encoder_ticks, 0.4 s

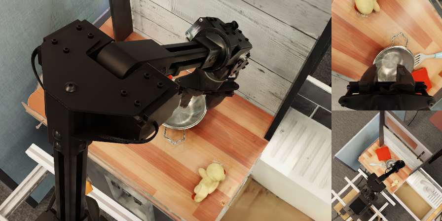R joints -4 17 26 17 55 -53, 286 14 71, -9 22 -97, -61 76 23, 33. Camera 0 -132 660, 36 26 -89, 59 -81 0
2003,2242,2343,2240,2672,1450,33

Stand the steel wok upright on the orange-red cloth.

1978,2277,2310,2245,2685,1504,32
